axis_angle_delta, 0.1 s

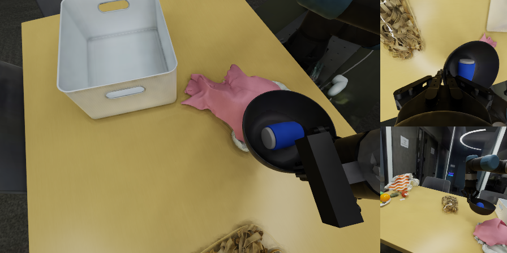R 572 249 194, -11 -18 -98, -48 -85 21, 7. Camera 783 186 552, -30 -34 -89, -75 66 0

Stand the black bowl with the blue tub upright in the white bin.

position: 0.8 -5.9 4.0; rotation: 0.42 -0.86 0.29 0.3; gripper: 0.0
